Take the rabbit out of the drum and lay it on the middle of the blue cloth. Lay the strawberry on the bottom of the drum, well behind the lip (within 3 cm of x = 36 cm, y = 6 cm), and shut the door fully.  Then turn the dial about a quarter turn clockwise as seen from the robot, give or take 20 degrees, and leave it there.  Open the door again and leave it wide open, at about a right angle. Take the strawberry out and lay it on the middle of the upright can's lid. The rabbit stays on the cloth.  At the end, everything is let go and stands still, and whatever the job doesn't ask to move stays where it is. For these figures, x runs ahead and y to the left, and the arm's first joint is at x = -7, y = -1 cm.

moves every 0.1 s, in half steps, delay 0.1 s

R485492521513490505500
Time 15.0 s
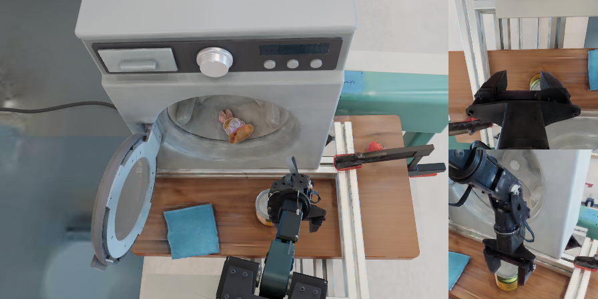C565 R517700300504599487400505505049

R471482538525480509500
R464476548531476511500
R460474549532474510500
R460474549532474510500
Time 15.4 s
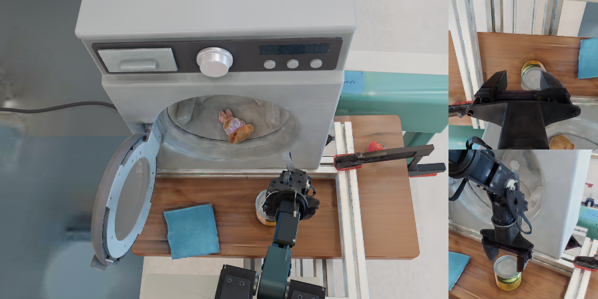C565 R512697308498600506400498494049

R460474549530474509500
R458474550531474506500
R456476551531474506500
R453478554530472505500
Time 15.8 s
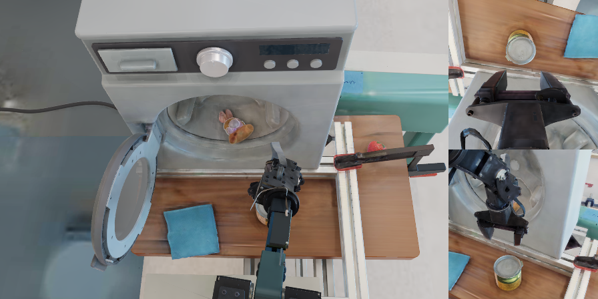C565 R505694317490597524402495479049

R454482561529472503500
R469490535516484502500
R472496536512486502500
R469494554518482501500
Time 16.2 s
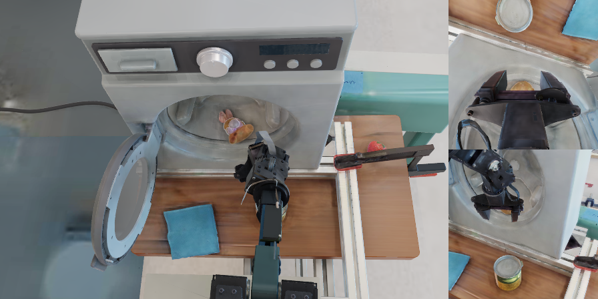C565 R499690327484591539406498466049

R467494555520482500500
R469500556517486499500
R471502560514488498500
R474506557513488499500
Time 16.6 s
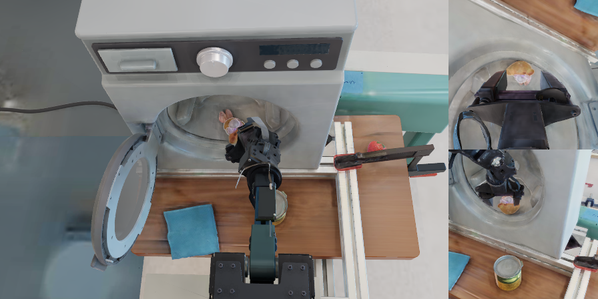C565 R494688339481585550409504458049

R477506544511490500500
R485506521506494498500
R488506518504494498500
R487508521
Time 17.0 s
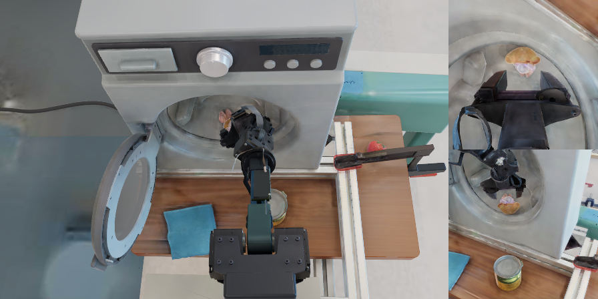C565 R491689347479581555411507455049

R488510523
R487510516
R490508513
R492508512502496499500
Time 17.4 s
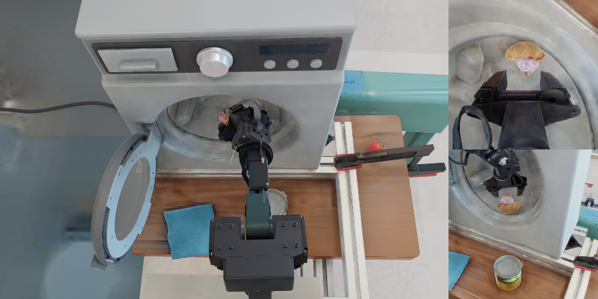C565 R491690351478581555411507454049

R492506512
R489506511
R489504511
R493502505
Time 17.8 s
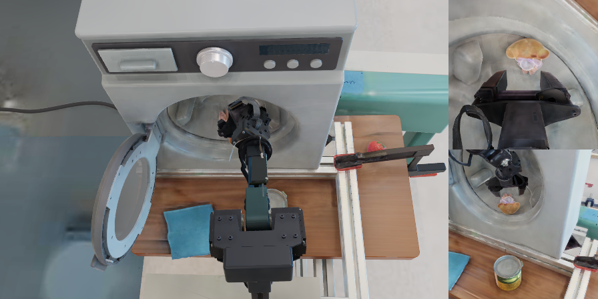C565 R490691354478580556411508454049

R493502499
R492502497
R493502499
R495502498
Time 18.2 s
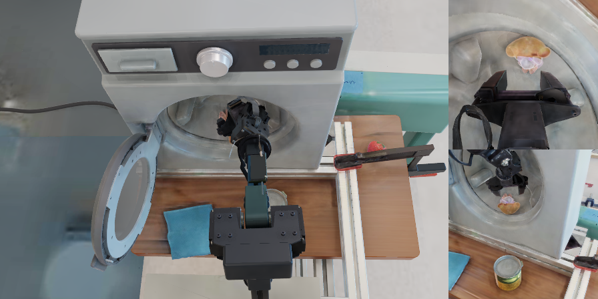C565 R490691354478580556412508454049

R495500498
R497500499
hold
hold
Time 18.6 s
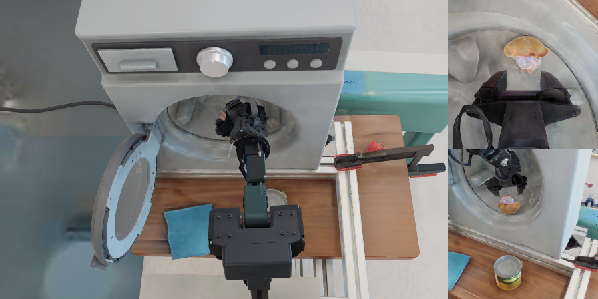C565 R489692354478580556412508453049

hold
R497516503
R494528507501498497500
R494532507
R493522505
R498518505
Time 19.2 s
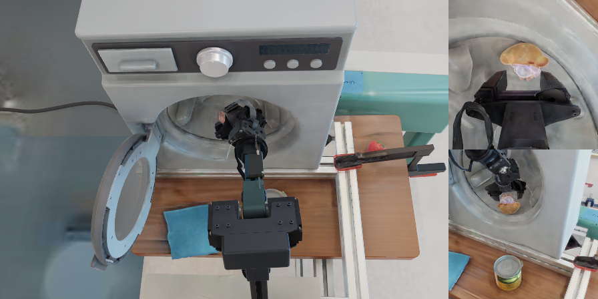C565 R488696355478581555412509452049

R499514507
R500514506
R498514505
R498514505
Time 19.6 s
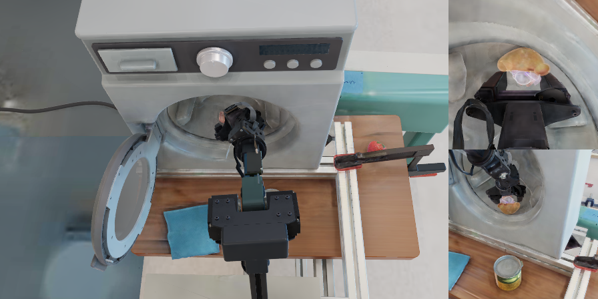C565 R488699356478581555412509452049

R498514505
R500508504
R501502502500500500468
R501498502500500500468
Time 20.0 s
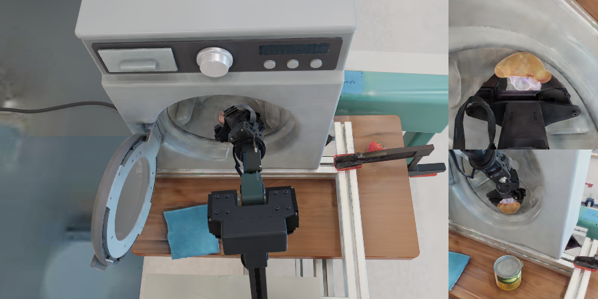C565 R488701356478581555413509452044

R501498502502500499478
R501498502502500499479
R501498502500500500480
R501500502500500500480
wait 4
R500474480497502499490
R498448460
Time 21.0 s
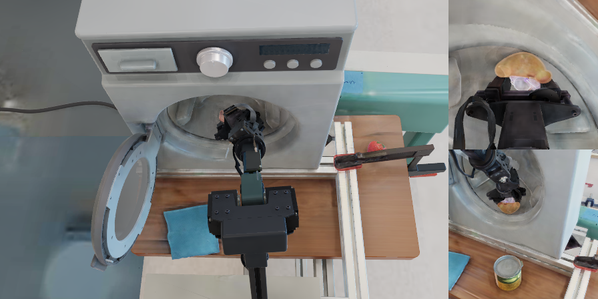C565 R488701356479581555412508454037

R491450443498506496490
R488474429498510494490
R485494424497508493490
R482498425500504496490
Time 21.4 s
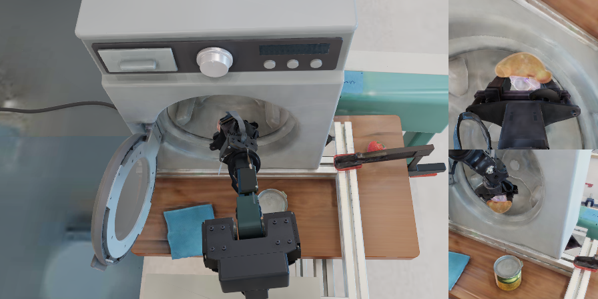C565 R487695345484583554409509459037

R478500427503502497490
R477504425
R482500453
R476510458504492498490
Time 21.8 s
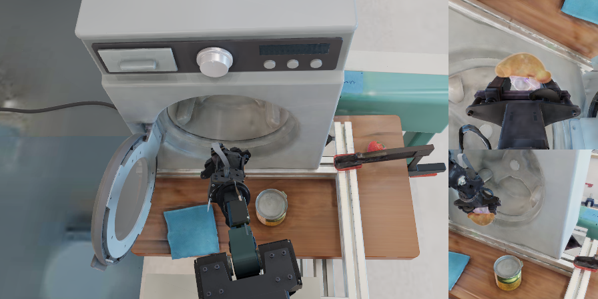C565 R483696332487583554409511461037

R469522452506490498490
R458532437504486498490
R472518460503490501490
R471524462499486503490
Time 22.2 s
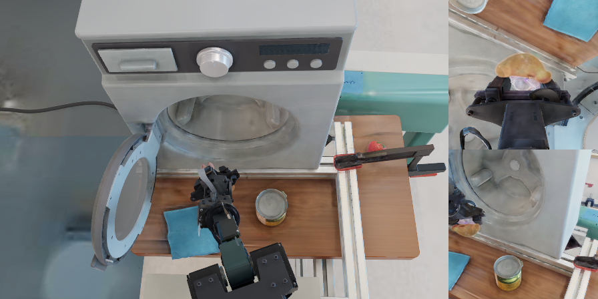C565 R476700323485581556411514456037

R466536460499482503490
R459548448498478501490
R470536460496486500490
R470538460494486502490
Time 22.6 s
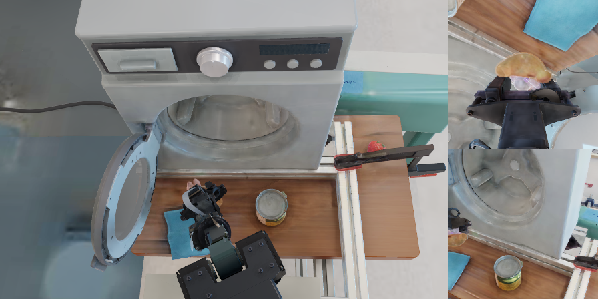C565 R470705317477580556416513447037

R465542458498482505490
R465548452494480502490
R480532467494488500490
R488530481496494502490
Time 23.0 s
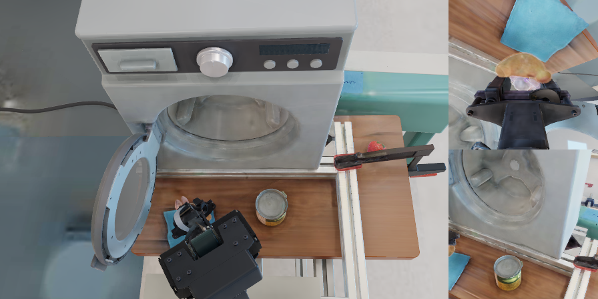C565 R464712311470580553421510440037

R493534488499496503490
R493538488496494500490
R494526492
R498520494
